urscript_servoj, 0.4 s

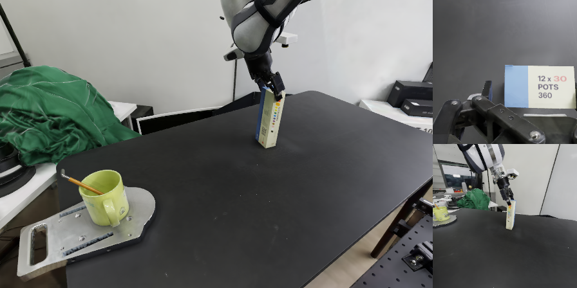R joints -8 31 3 -100 -37 123 -65, 638 -169 184, -7 -48 -87, -99 15 0, 88. Camera 127 380 471, 69 -46 -56, -54 -84 2
servoj([-0.1454, 0.5360, 0.0485, -1.7397, -0.6452, 2.1533, -1.1300])
rq_move(1)

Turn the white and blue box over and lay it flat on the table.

servoj([-0.4746, 0.5062, 0.2387, -1.7762, -0.1398, 2.2712, -1.6075])
